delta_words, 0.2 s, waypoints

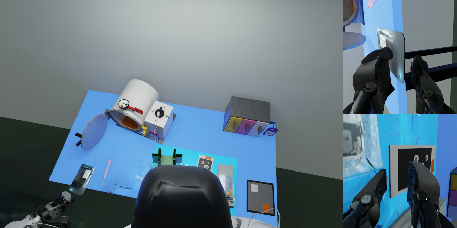R 151 1138 243, -30 53 79, 16 -79 59, 24. L -453 1153 191, 65 38 66, -13 91 -40, 20. Camera 1167, 1 87 48, 100 -1 0

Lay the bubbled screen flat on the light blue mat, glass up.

R up 12 near 2 close 1 L right 0 close 1
